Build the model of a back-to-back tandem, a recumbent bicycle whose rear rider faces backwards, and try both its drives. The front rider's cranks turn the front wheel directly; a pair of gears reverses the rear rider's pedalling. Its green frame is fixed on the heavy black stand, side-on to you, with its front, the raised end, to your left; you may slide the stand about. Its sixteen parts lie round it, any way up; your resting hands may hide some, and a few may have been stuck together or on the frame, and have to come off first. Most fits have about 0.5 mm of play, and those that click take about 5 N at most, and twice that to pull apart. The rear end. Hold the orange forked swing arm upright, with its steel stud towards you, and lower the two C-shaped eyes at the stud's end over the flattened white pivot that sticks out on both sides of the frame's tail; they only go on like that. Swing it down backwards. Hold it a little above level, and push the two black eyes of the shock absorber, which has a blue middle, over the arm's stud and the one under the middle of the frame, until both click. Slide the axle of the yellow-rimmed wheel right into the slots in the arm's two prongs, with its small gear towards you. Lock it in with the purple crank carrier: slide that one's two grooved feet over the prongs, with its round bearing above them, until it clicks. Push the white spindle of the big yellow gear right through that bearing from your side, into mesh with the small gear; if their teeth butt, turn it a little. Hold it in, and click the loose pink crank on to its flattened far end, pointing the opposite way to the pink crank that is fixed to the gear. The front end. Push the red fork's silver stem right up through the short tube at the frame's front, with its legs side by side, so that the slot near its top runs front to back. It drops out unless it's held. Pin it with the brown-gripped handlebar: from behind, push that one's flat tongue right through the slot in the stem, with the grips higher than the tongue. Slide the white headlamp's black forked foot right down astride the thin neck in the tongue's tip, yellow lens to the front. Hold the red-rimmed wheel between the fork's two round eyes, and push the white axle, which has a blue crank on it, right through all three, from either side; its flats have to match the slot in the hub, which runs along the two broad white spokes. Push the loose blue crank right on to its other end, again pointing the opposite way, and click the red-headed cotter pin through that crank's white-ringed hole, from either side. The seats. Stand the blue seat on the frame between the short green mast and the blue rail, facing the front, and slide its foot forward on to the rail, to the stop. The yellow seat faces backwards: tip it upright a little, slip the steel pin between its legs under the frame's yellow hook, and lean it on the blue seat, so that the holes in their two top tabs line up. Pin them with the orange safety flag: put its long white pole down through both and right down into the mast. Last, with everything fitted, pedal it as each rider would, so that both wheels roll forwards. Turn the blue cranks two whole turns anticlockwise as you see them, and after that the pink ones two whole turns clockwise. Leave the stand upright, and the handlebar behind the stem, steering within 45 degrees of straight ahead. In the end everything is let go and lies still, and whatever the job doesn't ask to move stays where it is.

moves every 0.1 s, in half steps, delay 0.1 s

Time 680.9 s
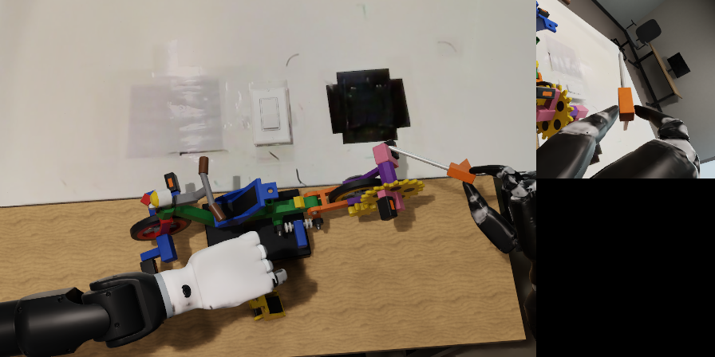C569 R564697327425515565529420552014e636712247 L500726299538591516586459530030e400697272

R481494492515494489493 L490498497480492482500
R481492492517494488493 L492498497483494484500
R486494497513496491492 L496498498487496489500
R488496497513496493492 L496498498489496491500
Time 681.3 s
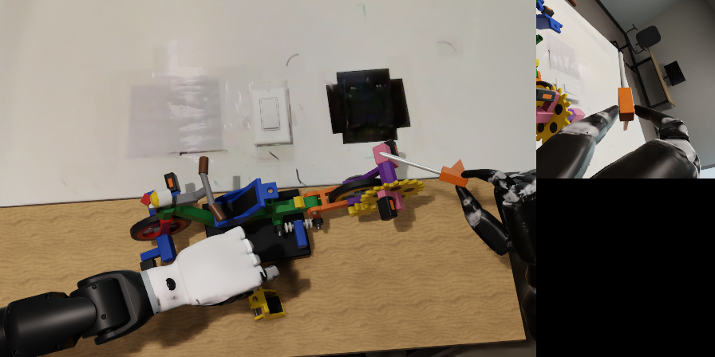C569 R561696325424514564522414545014e635712248 L499725298547588508580454538030e398701269

R488498497515496491492 L496496498489496489500e493524487
R486500497515498491492 L494496499487496487500e491526485
R486500497513500491492 L494498497485496487500
R488500497511498493492 L496500498489496491500
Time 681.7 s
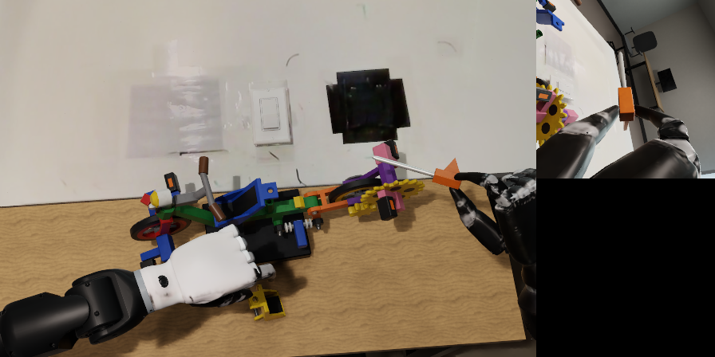C569 R559696324424513563515408537014e635712250 L499724298553585502576451543030e397704267

R494500499506500497492 L496500500494498495500
R500500502
hold
hold
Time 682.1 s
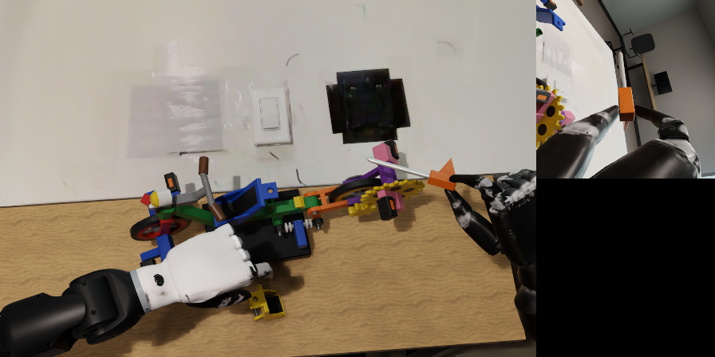C569 R557695324423512563513407534014e634713250 L498724297555583500574451546030e396705266

hold
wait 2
R488504497513500493492 L498496496487498489500
R474506494528500485492 L497492494476494478500
R467512493532502483492 L490494497474492473500
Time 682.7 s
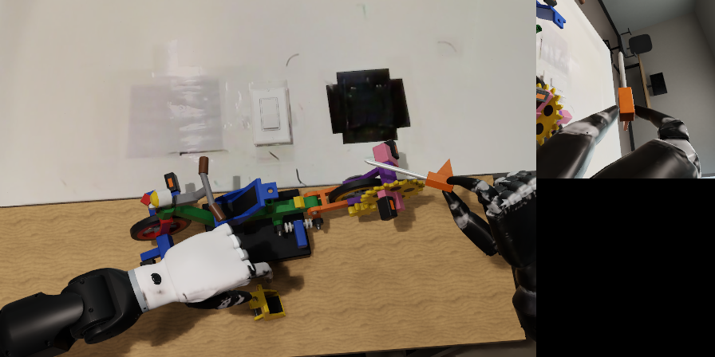C569 R556696323424511564509404527014e633714251 L498723297560580495571450549030e396706265

R464512495532502485492 L490494497472492473500
R457512492534502485492e467558513 L490494497470492473500
R455510490534504485492e463566511 L490494497472492475500
R453512488529502489492 L490496499472492475500
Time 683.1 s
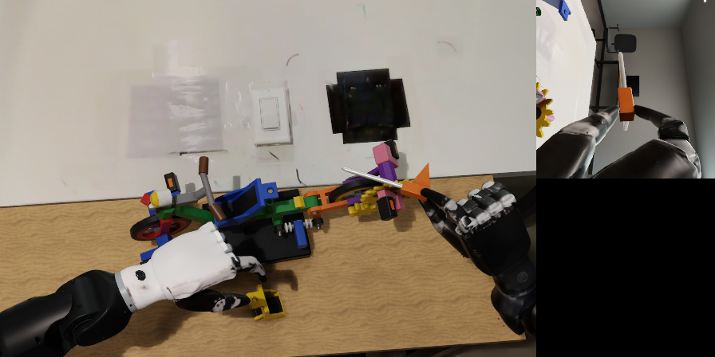C569 R548698320426504567495400500014e629721255 L497720296575564484558448563030e394712260

R449516487529500487492 L490494499472492473500
R447508487532500485492e460550516 L492494501472494473500
R443502483532500485492e457552514 L492496501472494473500
R446502481531500487492 L492496503472494473500
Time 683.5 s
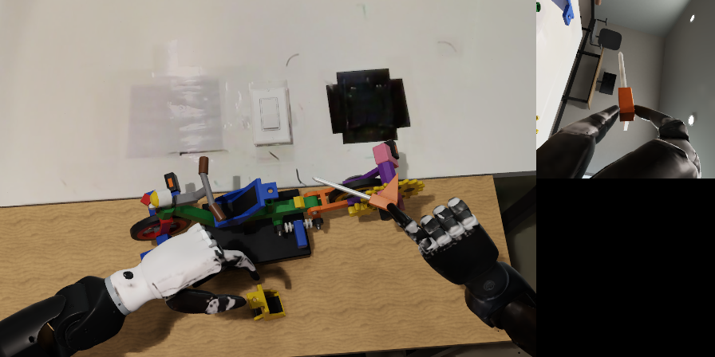C569 R536700316427496568481405474014e621731258 L494718296588542476543453577030e393718255

R446504481531500487492 L492496501472494473500
R445500483532500485492e458534518 L494496501472494473500e508542477
R447498483532500485492e454538516 L496496502472496473500e510546477
R451496483531500489492 L496498502473496471500
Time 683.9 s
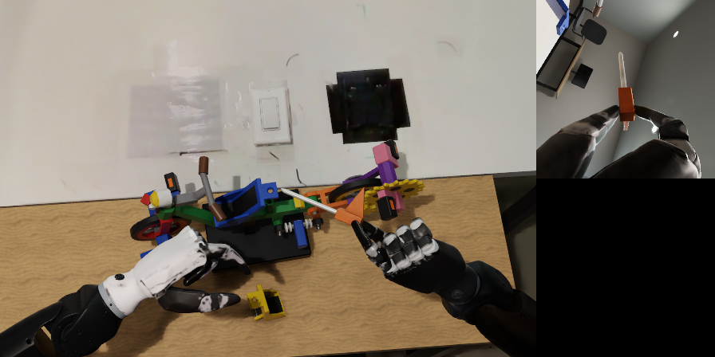C569 R527702312426490566471416455014e615736261 L493716297594523474533461586030e393723251

R453498484533502489492 L496500504473496471500
R453500484535502487492 L498500504470498473500
R453500486533502487492e455528514 L498500504470498473500
R455500488533504489492e451534511 L498500504472498473500
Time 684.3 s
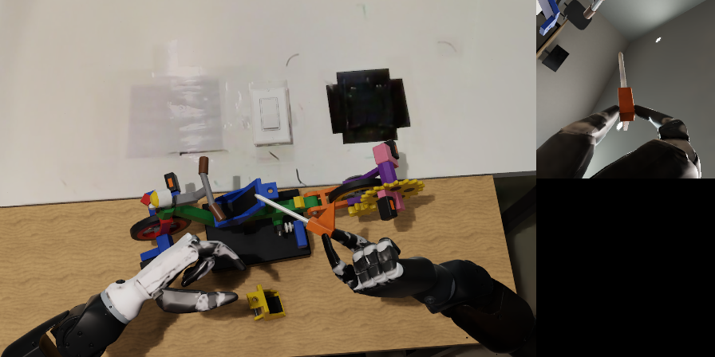C569 R516703309425482564460436434014e608741265 L491715298597495474524475594030e395731247

R455502486533504491492 L499502506473500471500
R453508484535502491492 L499502506473500471500e526548478
R453508484535502491492 L501504506472500473500e528550477
R453510484535502491492e453524510 L502504504473502471500
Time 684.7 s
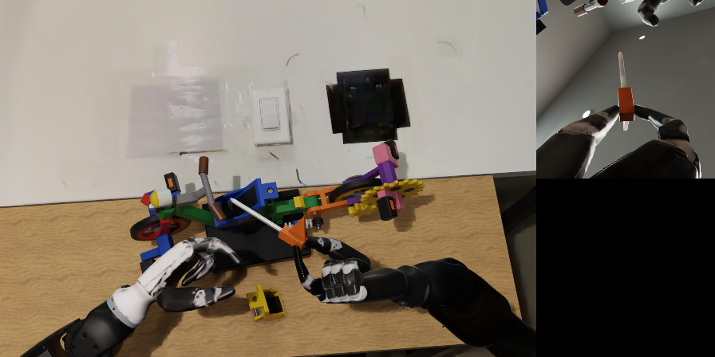C569 R509705306426473561453456423014e601745267 L490714299594474478519487597030e398737245

R457510484531502491492e453526506 L504506502474502473500
R471506491518502498492 L506506501483502484500
R488500497506500501492 L506502501484504482500
L504500504476504474500e534540483
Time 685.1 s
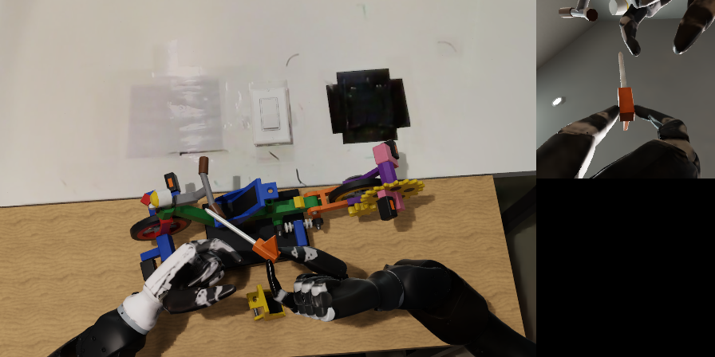C569 R502707303424467556451473417014e594748269 L491715300588457482520500598030e403743242

Re486512495 L508504505475504472500e542548478
Re487514493 L510506503473506469500
L510504503475508470500
R498504498 L512504503477508470500
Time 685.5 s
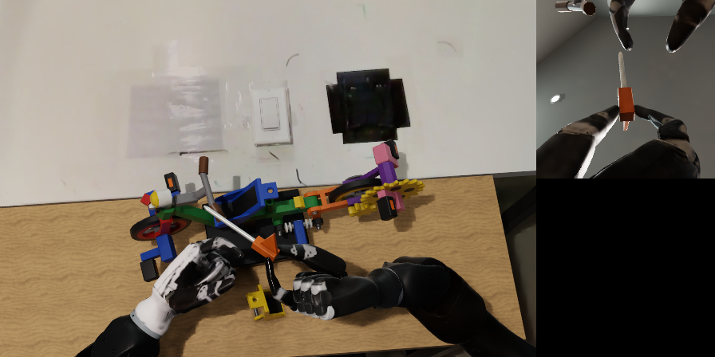C569 R502706304425465555451474417014e592749269 L491715302577437490524514596030e409750239

L512504505477508470500
L514502503477508470500
L514500503477508470500e552538481
L514500503479510468500e556538479
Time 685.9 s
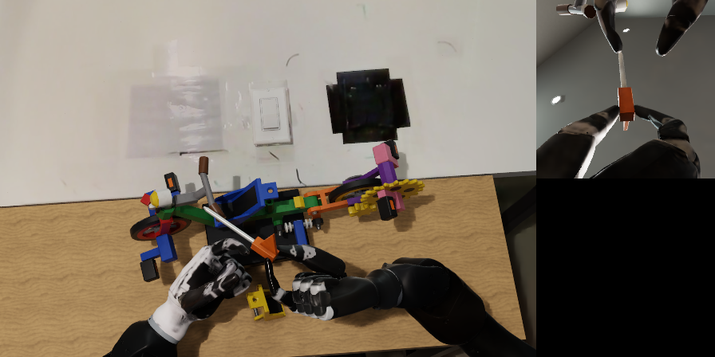C569 R501706304424466556451473417014e592749268 L492716304562422499532524591030e415756237

L514498503479510466500
L516500505479510466500
Re492508495 L518498504481510466500
Re492508495 L518496504481510466500
